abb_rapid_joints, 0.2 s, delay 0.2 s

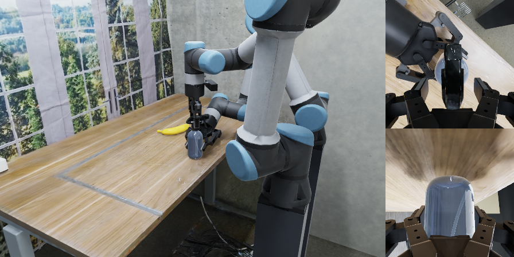R joints -176 -58 137 -176 -28 99, 388 133 47, 0 88 -47, -100 0 0, 59. L joints -216 -98 127 -119 -90 104, 390 132 155, 0 0 -100, -64 77 0, 60. Camera -115 1097 541, 44 -82 -36, -88 -47 0
T_ROB_R: MoveAbsJ [-175.5,-58.3,136.8,-176.5,-28.3,99.2], vmax, fine, tool0;
T_ROB_R: g_MoveTo 58.7;
T_ROB_L: MoveAbsJ [-215.9,-97.7,126.9,-119.3,-90.1,104.3], vmax, fine, tool0;
T_ROB_L: g_MoveTo 60.0;

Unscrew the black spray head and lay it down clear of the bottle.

T_ROB_R: g_MoveTo 18.8;
T_ROB_L: MoveAbsJ [-216.0,-97.7,127.2,-119.4,-89.9,90.6], vmax, fine, tool0;
T_ROB_L: g_MoveTo 9.5;
